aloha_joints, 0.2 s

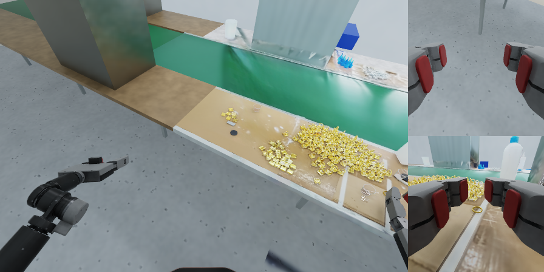R joints -139 38 -121 66 -108 -83 -1, 388 -693 64, 96 -25 -8, -25 -97 0, 35. L joints -87 -92 109 -93 22 46 -29, 607 420 -53, 74 1 -68, 2 -100 0, 105. Torso joints 31. Base. Camera 80 -2 701, 67 0 -74, 0 -100 0
[-1.522, -1.600, 1.895, -1.616, 0.386, 0.809, -0.509, 0.99, -2.433, 0.668, -2.110, 1.158, -1.878, -1.444, -0.015, 0.33, 0.031, 0.000, 0.000, 0.000]

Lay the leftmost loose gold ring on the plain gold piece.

[-1.523, -1.600, 1.895, -1.616, 0.386, 0.809, -0.509, 0.99, -2.387, 0.691, -2.124, 1.100, -1.896, -1.430, 0.027, 0.35, 0.031, 0.000, 0.000, 0.000]
